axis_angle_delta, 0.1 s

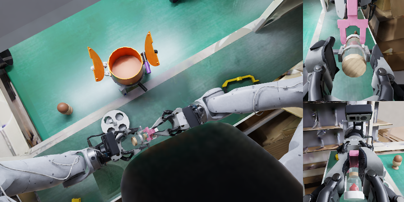R 237 -9 290, -3 98 22, 100 3 0, 13. L 234 43 233, 3 -100 -7, -100 -3 0, 51. Camera 192 19 1037, 18 -7 -98, -37 -93 0

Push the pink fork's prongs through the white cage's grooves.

right position: -0.1 0.2 -0.7; rotation: -0.70 0.68 0.23 0.2; gripper: 0.0
left position: 0.0 0.0 0.0; rotation: 0.29 0.68 0.67 0.1; gripper: 3.5
